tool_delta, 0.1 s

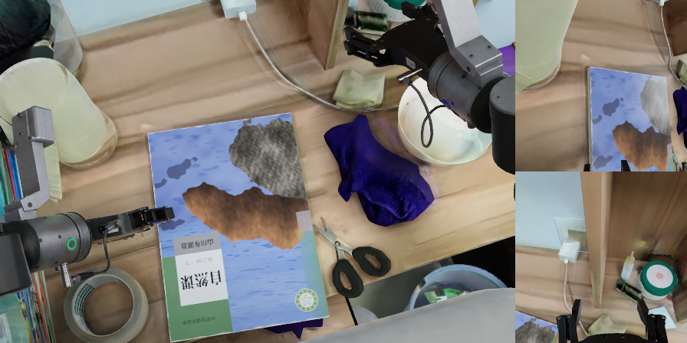R 149 670 425, -36 56 75, 90 0 43, 70. L -139 821 221, 50 79 34, 81 -57 13, 39. Camera 865, 0 94 33, 100 0 0

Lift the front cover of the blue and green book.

R500498499501499501489 L500499505500500500501
